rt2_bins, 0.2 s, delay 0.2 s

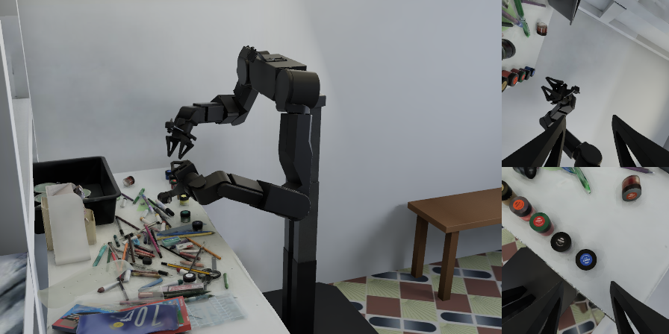R 432 -230 88, 44 37 -82, 64 -77 0, 49. L 500 136 164, 27 -96 11, 38 21 90, 49. Base. Camera 837 1851 806, -30 -89 -34, -95 32 0

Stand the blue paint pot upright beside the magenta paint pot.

0 127 127 132 128 129 128 126 128 128 128 128 128 128 129 128 128 128
